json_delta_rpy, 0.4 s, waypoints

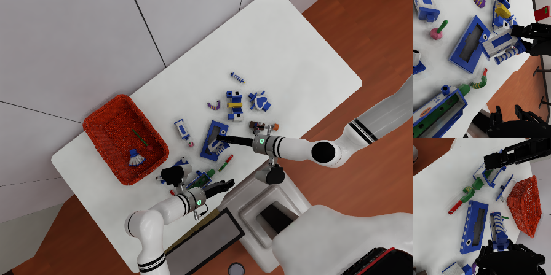R 395 -6 121, 55 42 -72, 45 57 68, 32. L 270 82 115, -25 -63 -73, -30 -67 68, 33. Camera 381 80 825, 8 -6 -100, -61 -79 0

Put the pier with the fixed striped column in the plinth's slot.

{"right": {"position": {"x": 4.9, "y": 6.3, "z": 0.0}, "rotation": {"roll": -11.2, "pitch": -6.3, "yaw": 13.3}, "grip": 0.00}, "left": {"position": {"x": -0.8, "y": 0.4, "z": 0.5}, "grip": 0.54}}
